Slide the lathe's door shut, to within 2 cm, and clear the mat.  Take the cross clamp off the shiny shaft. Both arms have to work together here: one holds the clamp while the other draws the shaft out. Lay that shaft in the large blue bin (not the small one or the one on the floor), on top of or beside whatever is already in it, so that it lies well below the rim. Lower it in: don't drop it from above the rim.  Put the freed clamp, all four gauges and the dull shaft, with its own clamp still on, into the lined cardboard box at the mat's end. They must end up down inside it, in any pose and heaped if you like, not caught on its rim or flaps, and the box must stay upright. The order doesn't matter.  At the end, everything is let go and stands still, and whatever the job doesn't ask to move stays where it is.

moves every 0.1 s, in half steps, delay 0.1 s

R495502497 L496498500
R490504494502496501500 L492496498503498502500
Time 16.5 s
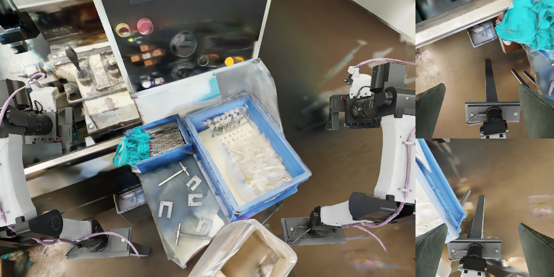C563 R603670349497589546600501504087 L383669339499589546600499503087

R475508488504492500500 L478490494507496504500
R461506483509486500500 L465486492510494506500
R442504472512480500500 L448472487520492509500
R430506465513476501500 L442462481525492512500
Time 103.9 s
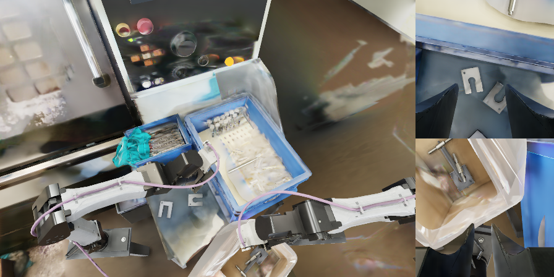C563 R544709272462592494476497597020 L490712323552574543561503421056

R506434551500530516500 L481496526512476479507
R510424560501534519500 L476514526510474483500
R511418561500534521500 L473514524508474486500
R513418562500532521500 L482506524507476483500
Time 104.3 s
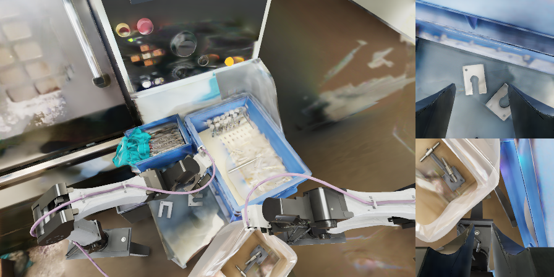C563 R546702280458591500492496600020 L487721324550572548567503426062

R513422558500528521500 L486504524506478485500
R515424554501526519500 L487500523505480487500
R517428548499522518500 L490492522506484490500
R515434543500520516500 L493480521506486490500
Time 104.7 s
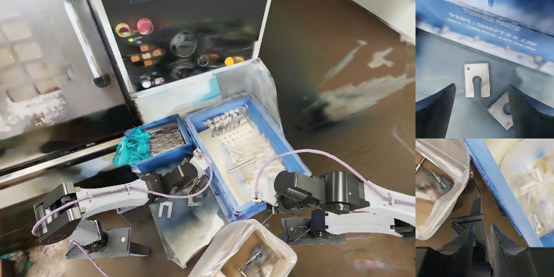C563 R548692291453588509513497599020 L485728324548571552571503430062

R511446529501512514500 L497472521507488488500
R509452521500508512500 L498468520505488487500
R509456517501508510500 L498466520505488487500
R507458516501508510500 L499466518505490487500
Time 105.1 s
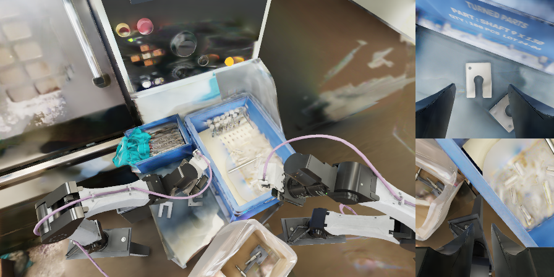C563 R551686296450585513523498597020 L484729325547571553572503431062

R507464513501506510500 L499466518507490488500
R506468510501504510500 L499464518507490488500
R505470507501504507500 L499466518506492490500
R505470507501504507500 L499468513503494490500
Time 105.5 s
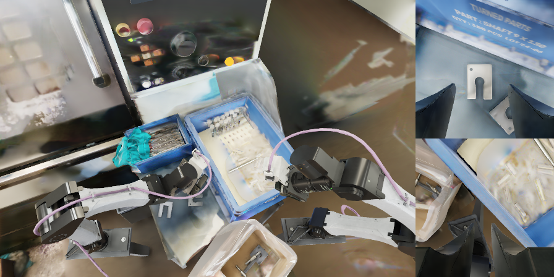C563 R552683299448584516527499596020 L484729326546570554574503433062

R504468509502504508500 L502470508504498493500
R505470507502504508500 L503476502503500495500
R503476504502502505500 L504486500
R501480498 L504494500
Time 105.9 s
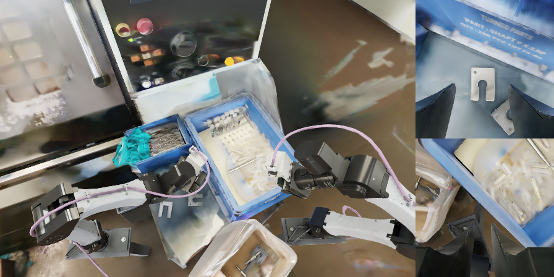C563 R552681301447583517530499595020 L484726327547568556576501435062

R501482498 L503496499
R501480498 L504496500
R501480498 L504496500
R501484498 L504496500
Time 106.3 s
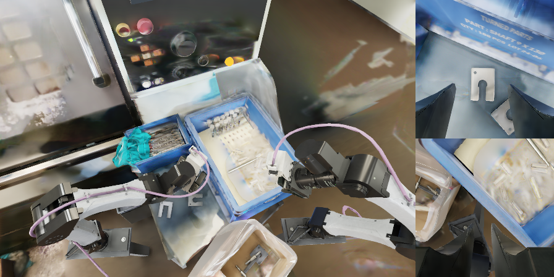C563 R552680301447583517530499595020 L484726327547568556576501435062

R501492498 L504496500
R501496498 L504496500
L504496500
L504496500
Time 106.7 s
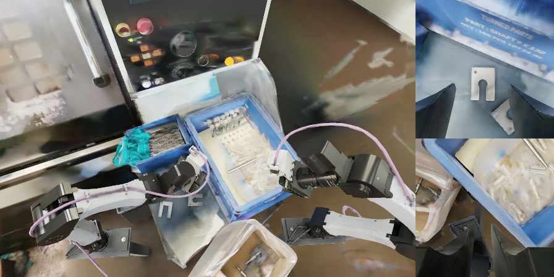C563 R552679301446582518530499595020 L484726327547568556576502435062

L504496500
L504496500
L503498499
hold
hold
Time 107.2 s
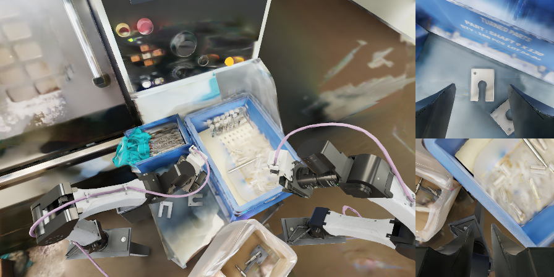C563 R552679301446582518530499595020 L484725327548567557576501435062

hold
L500508500
L498516499
L497540498500502500500
L492564493499504502500
L480576487495504509500
L470596483491504516500
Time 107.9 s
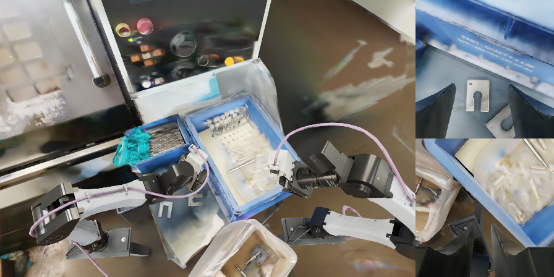C563 R552679301446582518530499595020 L487724329552562559576498435062

L474590485492504514500
L475588488493504512500
L473584487494504515500
L473576487494504515500
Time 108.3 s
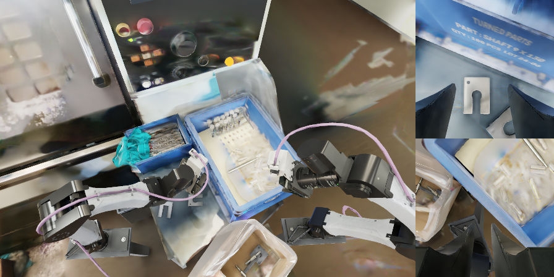C563 R552679301446582518530499595020 L487731328553562558575498434062

L472570489494502515500
L472568489493502512500
L472568489493502512500
L470566488493502512500
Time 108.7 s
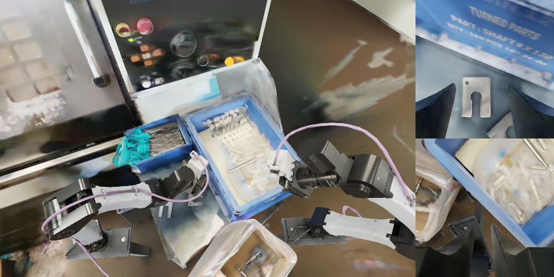C563 R552679301446582518530499595020 L487735328553563557574498433062

L470564488495502513500
L471562491495500513500
L471558491494500515500
L469554490494500515500
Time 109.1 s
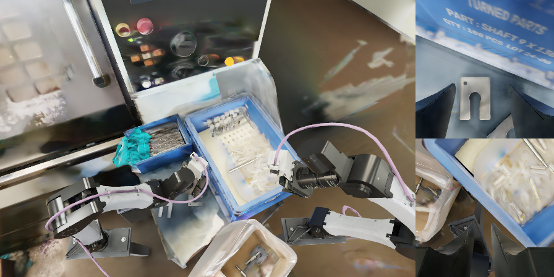C563 R552679301446582518530499595020 L487738328553563557574498433062

L471548491495500513500
L471546491495500513500
L471546491495500513500
L471546491495500513500
L474540493496500511500
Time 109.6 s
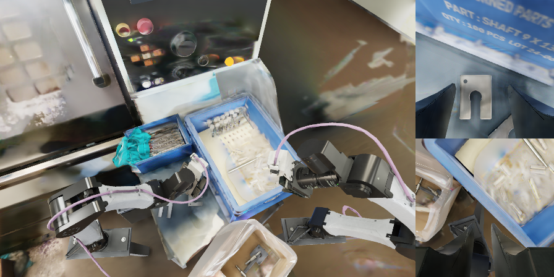C563 R552679301446582518530499595020 L486740327552564556574499433062

L484524496497500505500
L486518497497500505460
L486518497497500505460
L487518495497500505460
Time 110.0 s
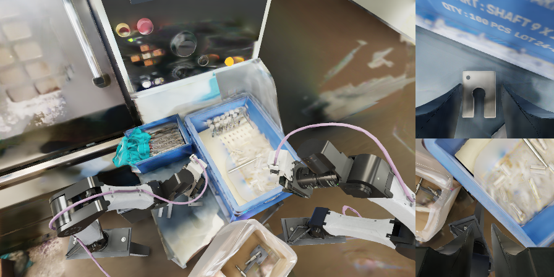C563 R552679301446582518530499595020 L485741327551565556574500433042

L488518493497500505461
L488518493497500505461
L488518493497500505461
L488518493497500505490
L488518493496500507490
L488518493496500507490
L490518494497500505490
L490516494497500505490
L490518494497500505490
L490516494497500505490
L490516494497500505490
L490516494497500505490
L490516494497500505490
L490516494497500505490
L490516494497500505490
L490516494497500505490
L490512494497500505490
L491508495497500505490
L495494497
L500478500
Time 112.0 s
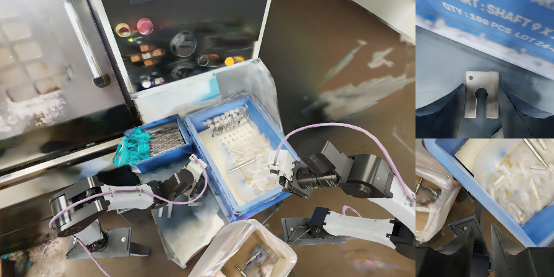C563 R552679301446582518530499595020 L485741327551565556574500433040

L502456501
L510434503
L524416486503500495490
L542398471506500490490
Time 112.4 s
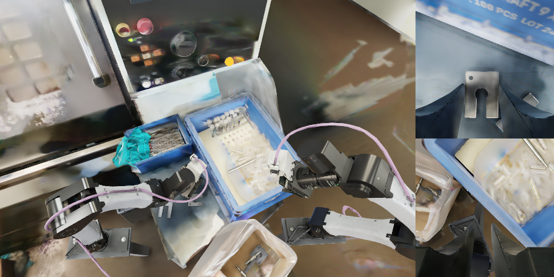C563 R552679301446582518530499595020 L481741325545572553574503433040

L550400480508500482490
L567388471510498474490
L575374464512496470490
L575376476514496467490
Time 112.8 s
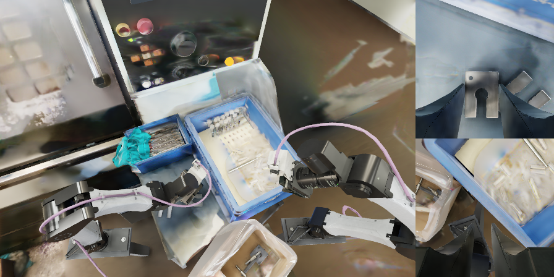C563 R552679301446582518530499595020 L479740318539578550572508431040

L578374479513494464490
L571374471511492467490
L576370453509492468490
L575376469509492464490
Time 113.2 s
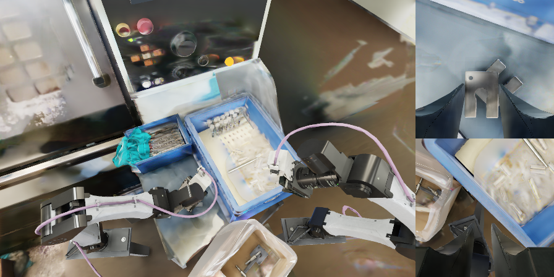C563 R552679301446582518530499595020 L483735310539578550571510430040

L578372468510492462490
L564384481508492465490
L573382463508494465490
L579382453505494466490
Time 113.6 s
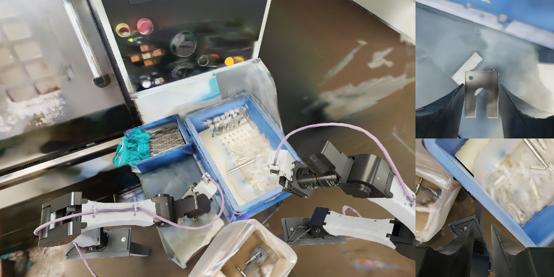C563 R552679301446582518530499595020 L487730304539577551571510430040

L588380437505494466490
L578396454502492467490
L577412456500492470490
L578420450499492474490
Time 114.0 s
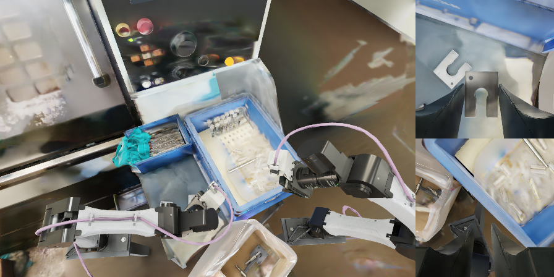C563 R552679301446582518530499595020 L494722295542575551570508429040

L589416435499494472490
L579418448499494469490
L581420449496494470490
L585424447495494472490
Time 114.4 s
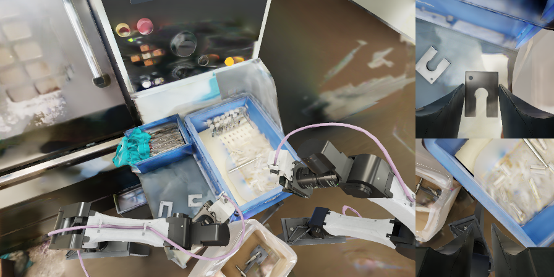C563 R552679301446582518530499595020 L501720286542576550570508429040

L597426433495496472490
L580430444495496472490
R497500501 L579430445495496472490
R493502501 L582428443494496474490
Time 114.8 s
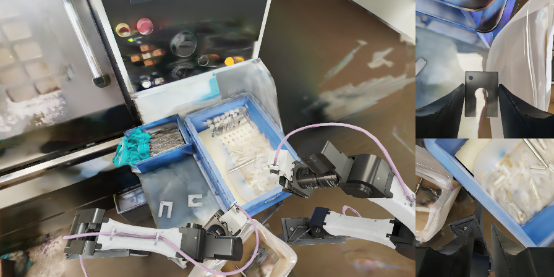C563 R552679301446582518530499595020 L509720278542577548570507429040

R491502500500498500500 L596426430492496473490
R491500500 L579430441493496471490
R482500499500496500505 L579436441492496470490
R471502498501496498505 L582440440491498472490
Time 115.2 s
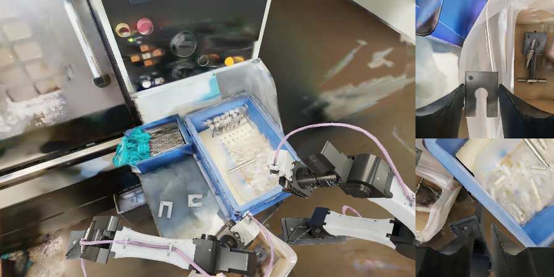C563 R552679300446582517530500595021 L517719270542578546569505428040

R464502498501496498500 L593444428490500474490
R474500501 L573446440490500476490
R469500501501498498506 L571462443487500474490
R459502500501496498506 L574474445483502472490
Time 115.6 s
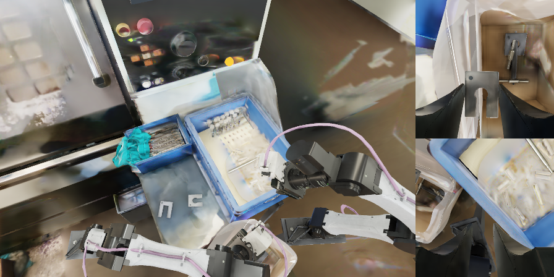C563 R548680300448584515527500596026 L525721263543578544569503427040

R446500498501494498500 L584486439480504470490
R462502499 L570476445482504474490
R454504500501496498506 L562484447481506476490
R441504499502494497506 L567488450481506473490
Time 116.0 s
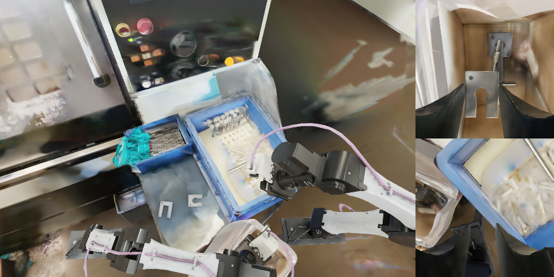C563 R541681300450586512524500597032 L532728258546580539568497426040

R427506496500492496500 L569500451481506473490
R420514496499492493507 L551516458483506481490
R417514497499492493507 L541522463485506485490
R412512497501490494500 L532522467488504489490
